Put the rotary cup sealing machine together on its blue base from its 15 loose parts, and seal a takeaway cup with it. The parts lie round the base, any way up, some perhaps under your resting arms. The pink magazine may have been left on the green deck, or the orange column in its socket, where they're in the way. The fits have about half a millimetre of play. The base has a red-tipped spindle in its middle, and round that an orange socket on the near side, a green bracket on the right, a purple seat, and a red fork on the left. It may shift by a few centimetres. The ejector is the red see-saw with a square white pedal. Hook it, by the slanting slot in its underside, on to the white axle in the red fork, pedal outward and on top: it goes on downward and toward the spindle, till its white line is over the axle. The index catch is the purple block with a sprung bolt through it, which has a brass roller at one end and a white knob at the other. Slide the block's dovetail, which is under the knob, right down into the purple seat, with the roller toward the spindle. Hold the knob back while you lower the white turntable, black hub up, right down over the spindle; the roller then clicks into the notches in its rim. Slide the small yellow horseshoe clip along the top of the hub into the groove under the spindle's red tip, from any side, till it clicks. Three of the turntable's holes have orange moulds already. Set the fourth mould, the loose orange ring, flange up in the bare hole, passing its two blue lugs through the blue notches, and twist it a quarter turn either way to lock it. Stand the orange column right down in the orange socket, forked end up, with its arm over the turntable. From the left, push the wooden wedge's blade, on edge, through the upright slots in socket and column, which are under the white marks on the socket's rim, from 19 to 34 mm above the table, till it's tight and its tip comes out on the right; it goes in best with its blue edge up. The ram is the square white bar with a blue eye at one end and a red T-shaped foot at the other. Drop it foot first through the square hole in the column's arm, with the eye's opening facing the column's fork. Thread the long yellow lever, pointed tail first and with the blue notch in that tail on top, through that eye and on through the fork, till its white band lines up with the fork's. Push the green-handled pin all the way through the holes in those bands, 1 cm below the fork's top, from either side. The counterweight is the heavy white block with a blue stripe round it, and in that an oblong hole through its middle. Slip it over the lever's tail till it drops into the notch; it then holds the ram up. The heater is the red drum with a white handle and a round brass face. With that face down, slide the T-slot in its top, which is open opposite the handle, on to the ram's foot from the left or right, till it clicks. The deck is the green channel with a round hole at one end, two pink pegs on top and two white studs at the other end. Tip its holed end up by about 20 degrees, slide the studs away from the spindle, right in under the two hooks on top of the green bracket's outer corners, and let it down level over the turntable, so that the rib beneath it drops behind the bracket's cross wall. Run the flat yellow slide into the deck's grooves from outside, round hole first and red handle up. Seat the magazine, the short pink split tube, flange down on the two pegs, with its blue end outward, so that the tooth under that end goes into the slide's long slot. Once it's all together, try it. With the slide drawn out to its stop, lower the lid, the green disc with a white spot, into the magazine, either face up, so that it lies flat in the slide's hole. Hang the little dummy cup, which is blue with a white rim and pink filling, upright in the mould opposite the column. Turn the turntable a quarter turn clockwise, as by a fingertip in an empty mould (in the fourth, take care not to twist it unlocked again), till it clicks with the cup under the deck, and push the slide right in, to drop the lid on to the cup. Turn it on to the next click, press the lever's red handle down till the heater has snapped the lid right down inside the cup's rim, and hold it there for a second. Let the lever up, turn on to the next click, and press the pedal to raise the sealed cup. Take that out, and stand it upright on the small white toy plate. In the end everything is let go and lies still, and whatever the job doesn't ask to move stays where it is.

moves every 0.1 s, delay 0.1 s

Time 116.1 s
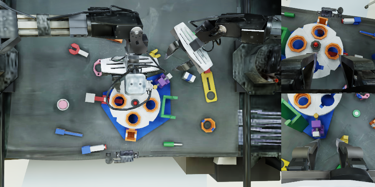C587 R534690280460587472444500583037 L500675258489578438598517505038

R483520532500509500500 L472481503509490508500
R486518528500507500500 L475484502508492506500
R487520518499506500500 L471483503509490506500
R487523510499504500500 L466483505510487508500
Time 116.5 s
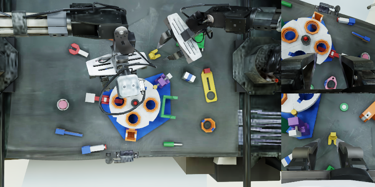C587 R529696289458587476451500587037 L492668260490582444595525519038

R491516505 L463481507511485508500
R495507503 L461482507512484508500
R498501502 L460485508512484507500
R500501502 L460486508512484506500
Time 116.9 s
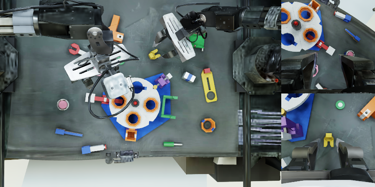C587 R526701290457587477453501588037 L479660263492589455584530545038

R500501502 L460489510511483506500
L460491511511482506500
L461493511511482505500
L462495511511482505500
